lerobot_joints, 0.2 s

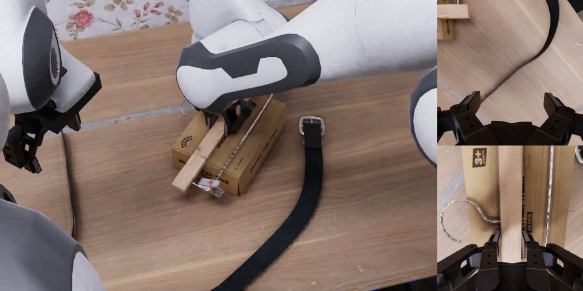R joints 4 37 16 -97 -13 132 24, 644 -43 84, 0 -1 -100, -68 -73 1, 27. L joints 5 5 -7 -123 3 129 85, 554 236 220, 2 2 -100, -73 69 0, 84. Camera 20 115 871, 58 -14 -80, -24 -97 0
{"right_j1.pos": 4.2, "right_j2.pos": 37.3, "right_j3.pos": 15.6, "right_j4.pos": -96.8, "right_j5.pos": -13.1, "right_j6.pos": 132.2, "right_j7.pos": 23.7, "right_grip.pos": 31, "left_j1.pos": 5.3, "left_j2.pos": 4.6, "left_j3.pos": -7.4, "left_j4.pos": -123.2, "left_j5.pos": 2.7, "left_j6.pos": 128.9, "left_j7.pos": 84.7, "left_grip.pos": 98}

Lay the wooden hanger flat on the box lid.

{"right_j1.pos": 4.2, "right_j2.pos": 37.3, "right_j3.pos": 15.6, "right_j4.pos": -96.8, "right_j5.pos": -13.1, "right_j6.pos": 132.2, "right_j7.pos": 23.7, "right_grip.pos": 0, "left_j1.pos": 5.3, "left_j2.pos": 4.8, "left_j3.pos": -7.4, "left_j4.pos": -122.8, "left_j5.pos": 2.8, "left_j6.pos": 128.7, "left_j7.pos": 84.7, "left_grip.pos": 99}
